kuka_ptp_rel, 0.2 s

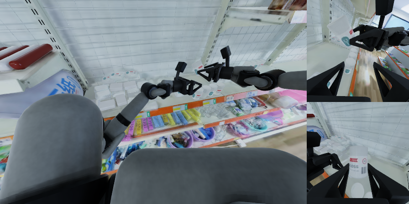R joints -80 72 -93 -97 82 -19 -29, 540 -201 177, 65 72 -26, 74 -68 -3, 48. L joints -13 20 -35 -126 46 38 -12, 478 -154 137, 32 -94 -10, -88 -33 35, 77. Torso joints 708. Base. Camera 64 62 434, 69 -1 -72, -1 -100 1

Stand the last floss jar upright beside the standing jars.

R: PTP_REL {A1 1.25, A2 3.74, A3 -0.57, A4 -1.33, A5 -1.98, A6 -6.36, A7 -2.26}
R: GRIP(29.6)
L: PTP_REL {A1 -0.93, A2 -2.39, A3 4.71, A4 1.82, A5 8.31, A6 4.65, A7 0.45}
L: GRIP(78.2)
